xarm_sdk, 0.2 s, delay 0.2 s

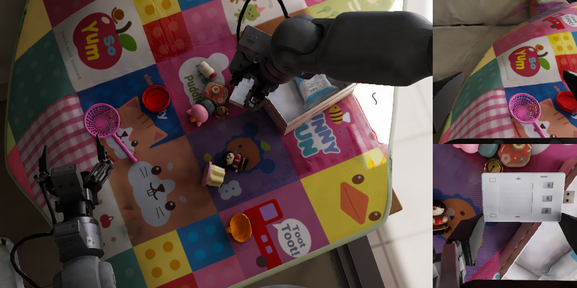R 538 -188 102, 16 14 -98, 68 -73 0, 73. L 538 199 223, 95 -18 -24, -18 -98 1, 98. Camera 131 66 1280, 27 -11 -96, -38 -93 0
right.set_servo_cartesian([538.4, -187.8, 102.1, 179.8, -12.4, 43.2])
right.set_gripper_position(629)
left.set_servo_cartesian([538.0, 198.9, 223.1, 178.2, -75.9, -8.7])
left.set_gripper_position(850)

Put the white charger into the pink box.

right.set_servo_cartesian([564.3, -230.2, 109.6, 179.4, -12.7, 50.3])
right.set_gripper_position(469)
left.set_servo_cartesian([538.0, 198.8, 223.2, 177.7, -75.9, -8.2])
